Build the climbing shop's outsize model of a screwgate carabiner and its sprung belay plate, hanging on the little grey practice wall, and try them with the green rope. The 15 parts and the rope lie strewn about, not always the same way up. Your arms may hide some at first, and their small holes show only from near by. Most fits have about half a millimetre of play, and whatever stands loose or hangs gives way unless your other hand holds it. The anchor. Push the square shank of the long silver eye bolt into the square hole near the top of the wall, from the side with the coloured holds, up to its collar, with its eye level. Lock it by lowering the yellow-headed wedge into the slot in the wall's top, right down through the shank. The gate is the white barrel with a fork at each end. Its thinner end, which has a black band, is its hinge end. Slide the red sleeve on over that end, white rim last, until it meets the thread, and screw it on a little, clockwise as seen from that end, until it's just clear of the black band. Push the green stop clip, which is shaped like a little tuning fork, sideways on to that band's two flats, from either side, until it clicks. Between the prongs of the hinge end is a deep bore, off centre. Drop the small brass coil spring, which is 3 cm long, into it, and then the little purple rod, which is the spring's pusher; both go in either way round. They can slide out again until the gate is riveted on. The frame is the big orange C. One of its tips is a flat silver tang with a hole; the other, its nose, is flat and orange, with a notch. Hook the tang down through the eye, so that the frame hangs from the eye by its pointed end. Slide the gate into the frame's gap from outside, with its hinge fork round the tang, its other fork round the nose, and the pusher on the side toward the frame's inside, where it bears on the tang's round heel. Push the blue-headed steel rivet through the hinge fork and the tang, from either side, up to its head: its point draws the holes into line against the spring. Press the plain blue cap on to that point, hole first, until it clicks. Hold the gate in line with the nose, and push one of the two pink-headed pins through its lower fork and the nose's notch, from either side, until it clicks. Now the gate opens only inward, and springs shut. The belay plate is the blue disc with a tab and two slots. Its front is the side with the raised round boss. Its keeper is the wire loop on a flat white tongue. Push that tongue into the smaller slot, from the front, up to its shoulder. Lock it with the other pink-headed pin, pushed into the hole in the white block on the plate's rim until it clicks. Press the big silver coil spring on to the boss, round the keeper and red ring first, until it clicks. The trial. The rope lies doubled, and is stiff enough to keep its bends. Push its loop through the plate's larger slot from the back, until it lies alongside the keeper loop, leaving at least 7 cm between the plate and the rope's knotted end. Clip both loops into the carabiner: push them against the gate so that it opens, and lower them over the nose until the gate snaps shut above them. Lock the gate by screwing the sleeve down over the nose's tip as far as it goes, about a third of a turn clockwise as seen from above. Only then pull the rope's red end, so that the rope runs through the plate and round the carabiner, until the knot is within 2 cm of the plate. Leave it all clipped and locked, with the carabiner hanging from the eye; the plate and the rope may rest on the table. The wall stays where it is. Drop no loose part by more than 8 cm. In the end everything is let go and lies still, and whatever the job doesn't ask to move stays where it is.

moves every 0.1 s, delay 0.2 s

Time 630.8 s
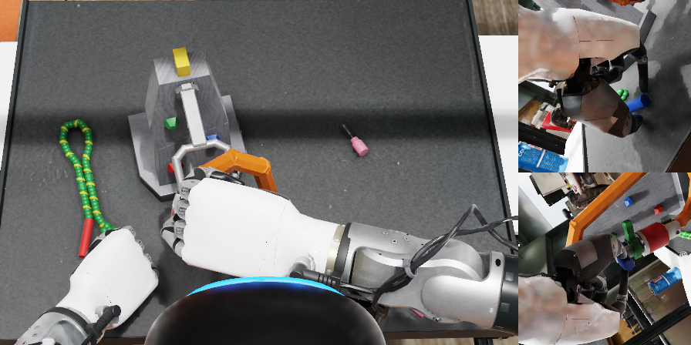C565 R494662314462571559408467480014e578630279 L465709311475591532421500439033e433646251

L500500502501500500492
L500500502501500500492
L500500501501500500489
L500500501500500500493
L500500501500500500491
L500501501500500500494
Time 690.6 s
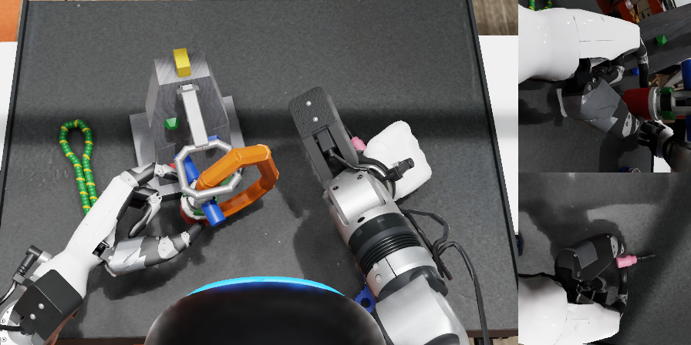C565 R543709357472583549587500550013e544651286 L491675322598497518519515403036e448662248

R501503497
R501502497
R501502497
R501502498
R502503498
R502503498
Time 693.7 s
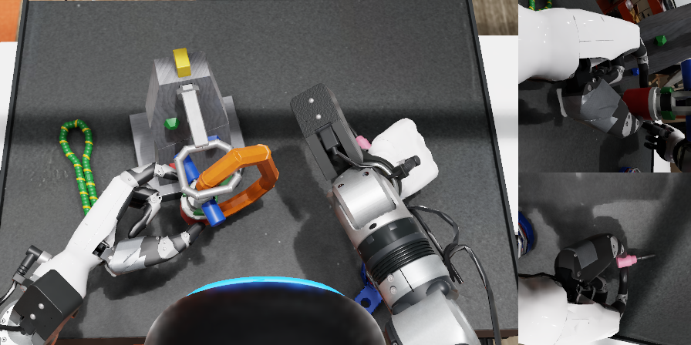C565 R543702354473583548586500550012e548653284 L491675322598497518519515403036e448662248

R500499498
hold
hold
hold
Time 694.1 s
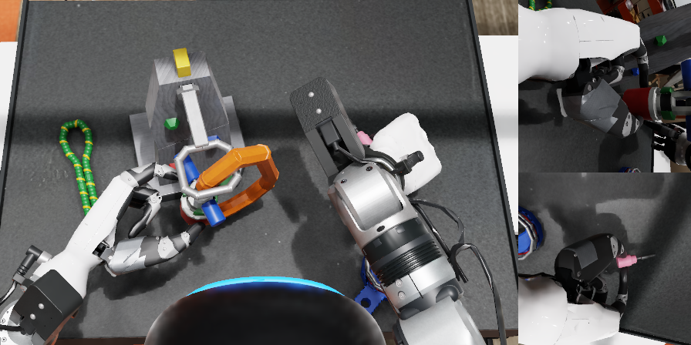C565 R543700354473584548586500550012e549653283 L491675322598497518519515403036e448662248

hold
R506487493496500507493 L500500500500500499490
R511475487492500512493
R510476488492499511493
R501479485490498514493 L500500500501500498490
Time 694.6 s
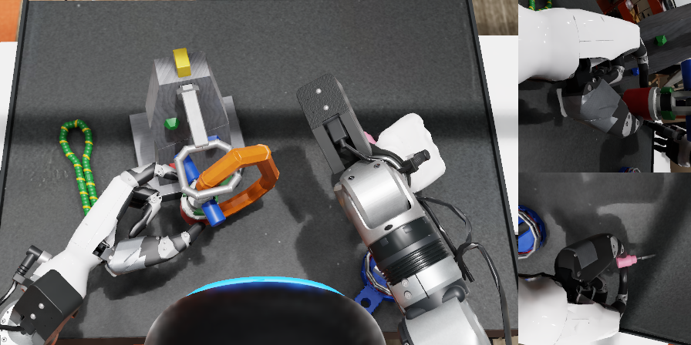C565 R546696352469583545587506549012e552652284 L491675322598497518519515403036e448662248

R498477485489498517493
R498474482488499520493 L501500500502500498490
R493476480488498522493 L501500500502500498490
R487480478487498524493
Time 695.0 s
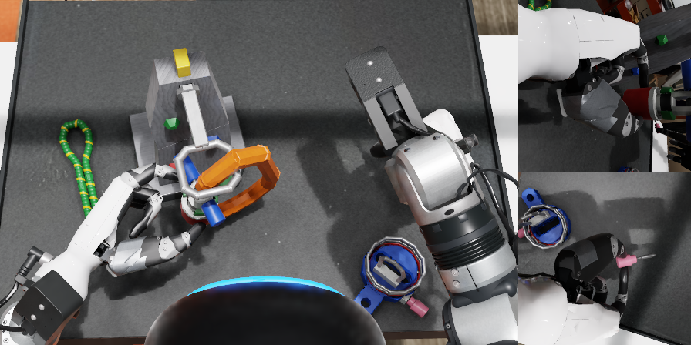C565 R549687347455582535584525549012e561645285 L491676322598495518519515403036e449663249

R487483478487498524493 L501500500501501498490
R485485478487499524493
R486485479488500523493 L501500500501501498490
R483486480488501523493
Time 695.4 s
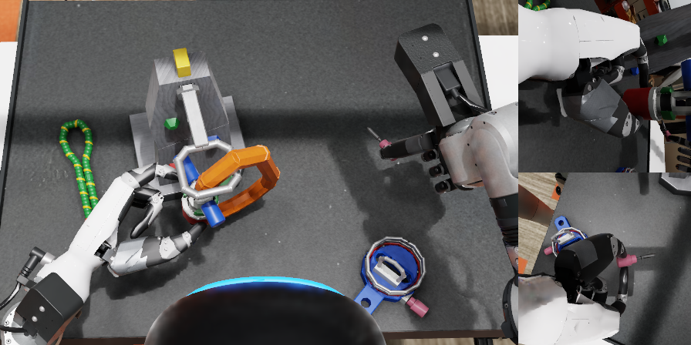C565 R546681340435573522573552545012e570636285 L492676322598493518519516403036e450663249

R482486480489501524493
R480488481490501524493
R480489482490502524493
R478491482490502524493e510495491
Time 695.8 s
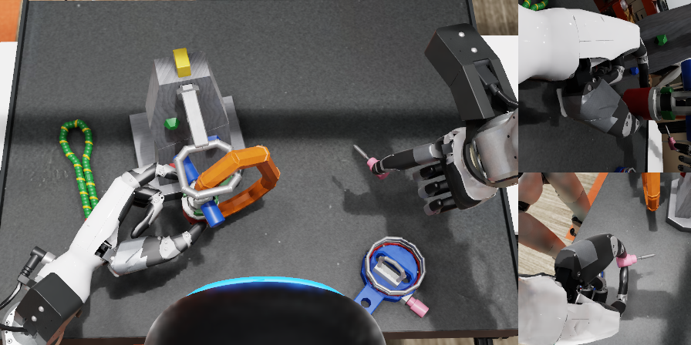C565 R541678333419557513557574536012e574632283 L492676322598492517519517403036e450663250

R477491482491503525493e511496489
R475494482491504525493
R469495482491504526493
R468495484493504525493
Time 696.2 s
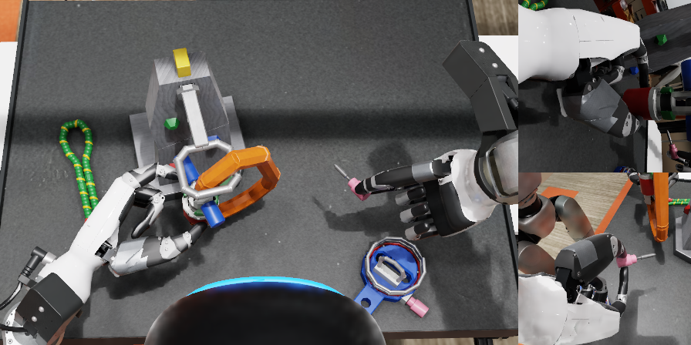C565 R535677326409540508540588526012e576632280 L492676322598492517518517403036e450663250

R466494486494504526493
R464495487495505526493
R463496487495506526493
R462498488496506525493
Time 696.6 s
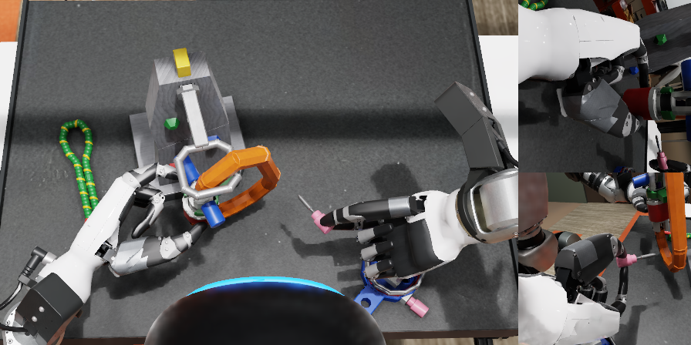C565 R523680317401513508514598513012e577640275 L492676322598491517518517403036e450663250

R465499491497506522493
R472499494498505518493
R480502497498504513493
R484503498498504510493
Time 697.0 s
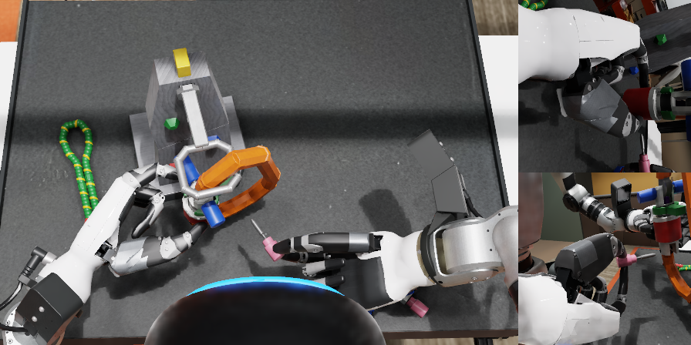C565 R511682311401489513490599506012e574648270 L492676322598491517518517403036e450663250

R486505497498503508493
R489505499498504507493
R491504500498503506493
R493503500498503505493
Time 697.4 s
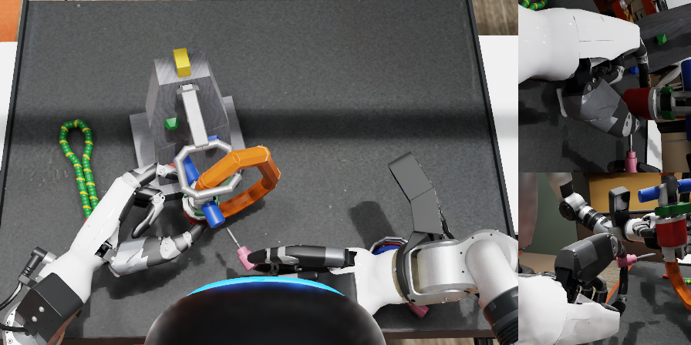C565 R505684309403481515481598505012e571653268 L492676322598491517518517403036e450663250

R495503499498503504493e492510494
R495502499498503504493e492510493
R495501500499503505493
R498501502499503504493
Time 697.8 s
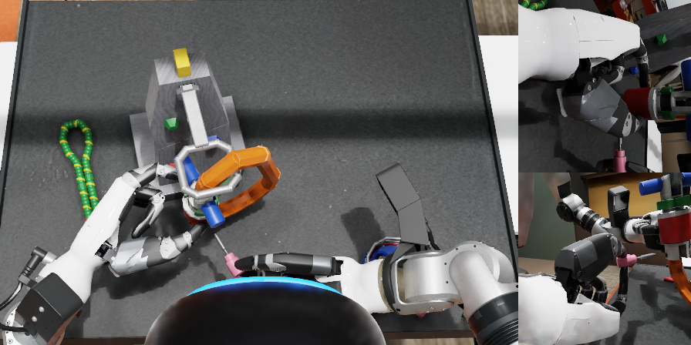C565 R502685308404477516477597504012e569655267 L492676322598491517518517403036e450663250

R498500502499503503493
R500499502498502503493
R500499501498502502493
R501499501498502502493
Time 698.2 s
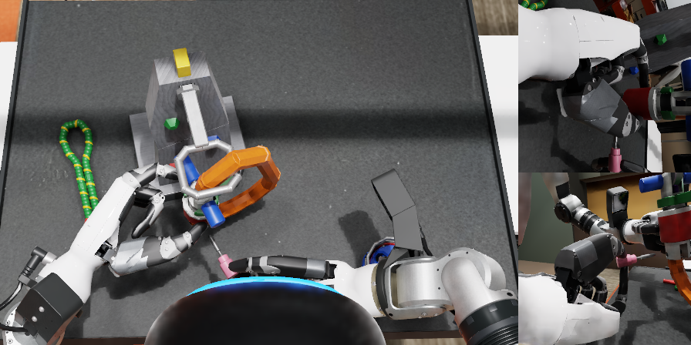C565 R501686308404476517476597504012e568657266 L492676322598491517518517403036e450663250

R500498501
R500496501499501503493
R500496501499501503493
R500496501499501503493
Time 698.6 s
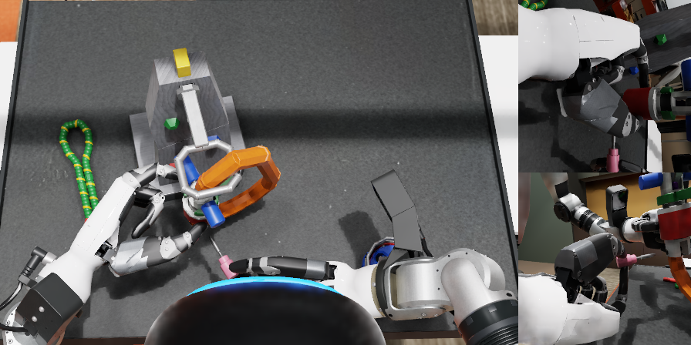C565 R501687308404477517477597504012e568657266 L492676322598491517518517403036e450663250

R501498501
R501498501
R501498502
hold
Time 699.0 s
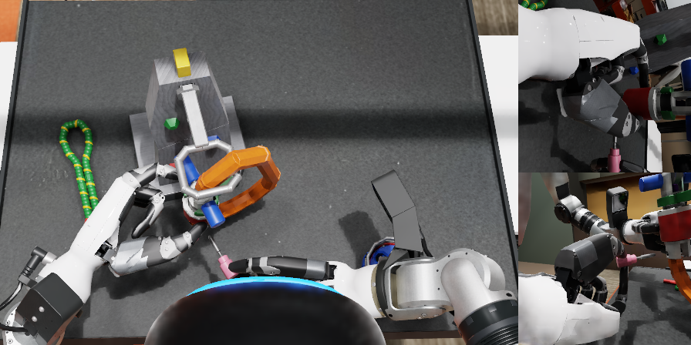C565 R501686308405475517475597504012e568657266 L492676322598491517518517403036e450663250

hold
hold
hold
R499499503500502501493
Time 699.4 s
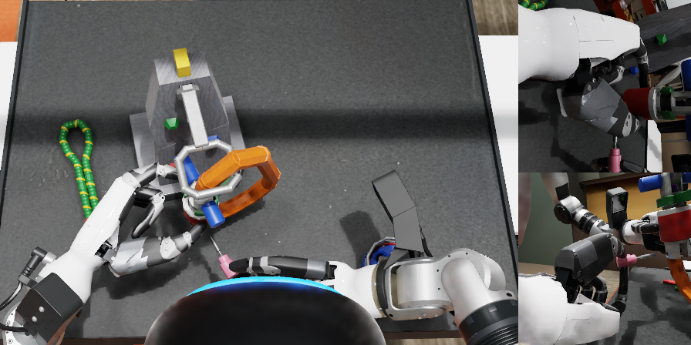C565 R501686308405475517475597504012e568657266 L492676322598491517518517403036e450663250

R499499505 L501500501501500499490
R498499507501503500493 L501500501501500498490
R498499507501503499493
R498498507
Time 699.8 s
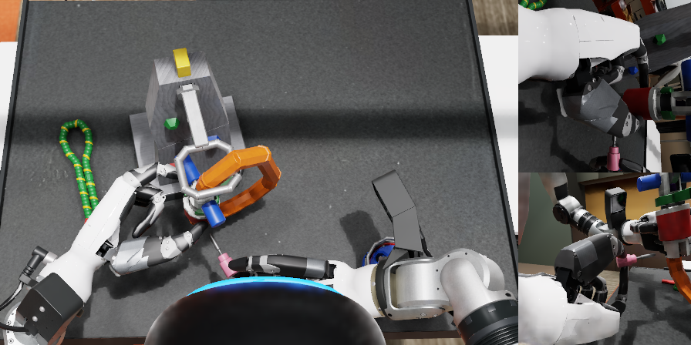C565 R501686309405476518476597504012e567657266 L492675322598490517518518403036e450664250

R498497505 L499501500500500499490
R498497504
R498498504501502501493
R499498502
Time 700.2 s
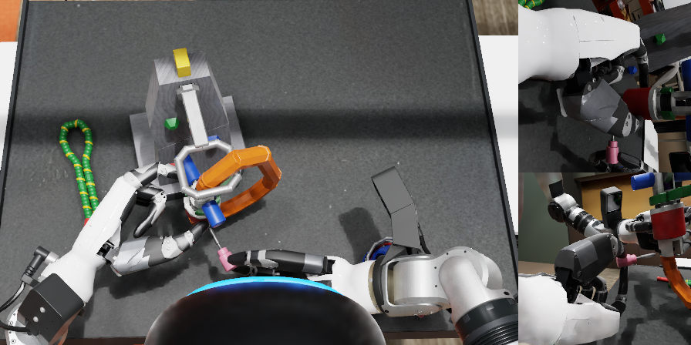C565 R501686311405476520477597505012e567657266 L492676322598489517518518403036e451664251

R499498502
R499497501
R499498501
R499498501
